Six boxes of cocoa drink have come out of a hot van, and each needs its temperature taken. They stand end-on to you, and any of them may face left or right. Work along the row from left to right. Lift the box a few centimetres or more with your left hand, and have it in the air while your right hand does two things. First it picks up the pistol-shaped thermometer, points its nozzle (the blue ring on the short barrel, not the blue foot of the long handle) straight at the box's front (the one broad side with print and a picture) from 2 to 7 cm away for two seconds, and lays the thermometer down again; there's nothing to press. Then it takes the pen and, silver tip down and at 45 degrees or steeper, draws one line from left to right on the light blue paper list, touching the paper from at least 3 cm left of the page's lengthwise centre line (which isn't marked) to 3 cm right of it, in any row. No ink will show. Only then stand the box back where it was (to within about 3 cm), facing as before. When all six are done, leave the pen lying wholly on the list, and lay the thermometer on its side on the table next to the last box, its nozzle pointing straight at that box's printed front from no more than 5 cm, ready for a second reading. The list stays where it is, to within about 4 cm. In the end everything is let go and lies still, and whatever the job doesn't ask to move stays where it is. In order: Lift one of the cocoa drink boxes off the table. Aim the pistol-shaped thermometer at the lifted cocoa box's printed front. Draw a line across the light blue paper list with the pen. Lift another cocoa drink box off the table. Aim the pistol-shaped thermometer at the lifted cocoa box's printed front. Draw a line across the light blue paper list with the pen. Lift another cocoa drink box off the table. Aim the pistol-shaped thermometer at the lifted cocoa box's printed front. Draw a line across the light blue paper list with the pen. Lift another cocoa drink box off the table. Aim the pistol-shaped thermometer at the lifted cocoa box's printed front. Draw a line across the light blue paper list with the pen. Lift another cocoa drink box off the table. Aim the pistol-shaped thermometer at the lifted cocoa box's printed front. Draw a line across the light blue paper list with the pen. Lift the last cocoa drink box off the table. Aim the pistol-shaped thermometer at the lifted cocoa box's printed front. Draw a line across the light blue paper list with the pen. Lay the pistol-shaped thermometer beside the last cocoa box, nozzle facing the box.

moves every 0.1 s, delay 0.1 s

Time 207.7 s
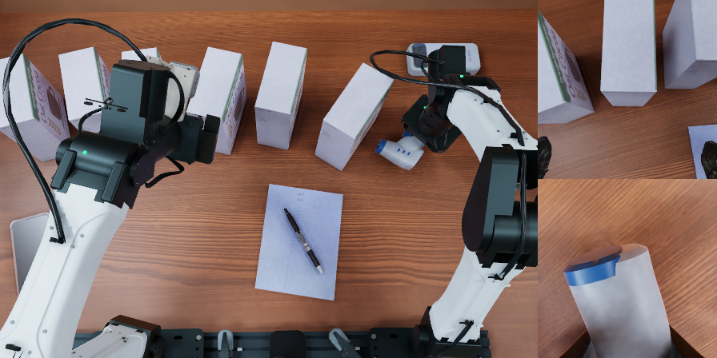C572 R580719345511598516571504430035 L467661330516579559597499475094

R499507501498501497490 L502495498
R499507501499501497490 L502498498
R499507501499501497490 L502498498
R499507500498501497490 L502498498
R499507500498501497490 L502499499
R499507500498501497490 L502498499
R499507500498501497490 L502498498
R499507500498501497490 L502499498
R499507500498501497490 L502499498
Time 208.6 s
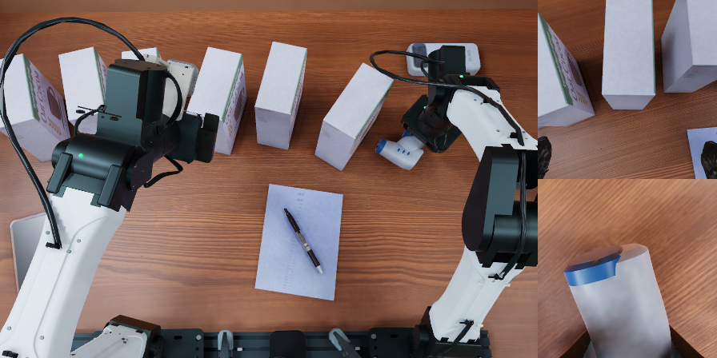C572 R580719345511598516571503430035 L467659330516578560597499475094

R499505501499501497490 L502499498
R501502502 L502499498
R501499502 L502499498
R502499502 L502499499
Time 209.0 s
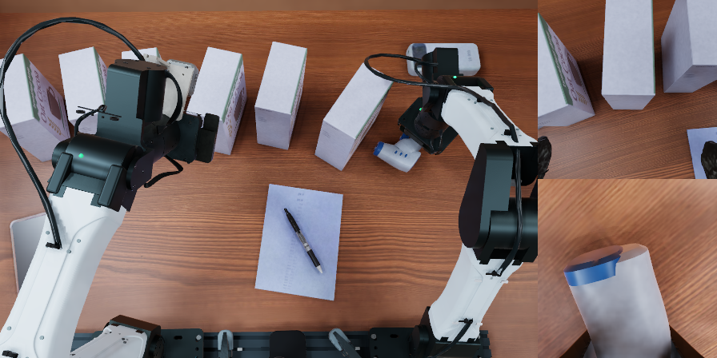C572 R579721345513598514571500429035 L467659330516578560597499475094

R501499502 L501499499
R501499502
R501499502
R500499502
R500499502
R500499502
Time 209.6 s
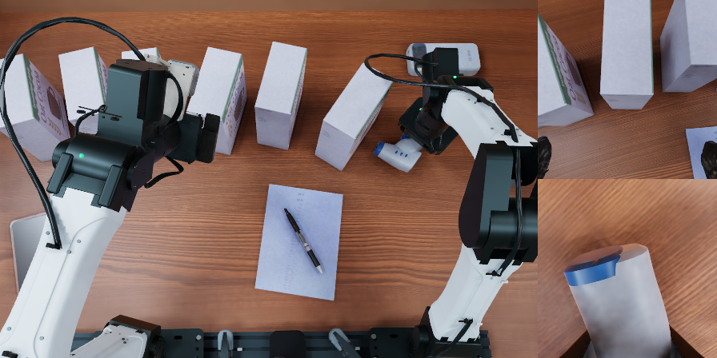C572 R580721345514598514571500429035 L467659330516578560597499475094

R500499502
R499502503
R498504503
R497507503
R497509502
R498507501499500500526
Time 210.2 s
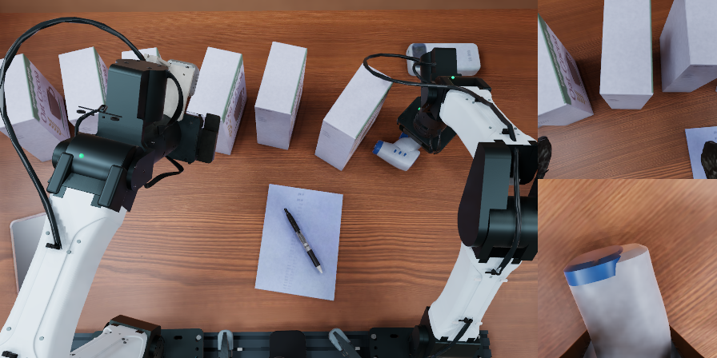C572 R579722346514598515570501429035 L467659330516578560597499475094

R499504500499500500526
R500501500500500500521
hold
R500484500
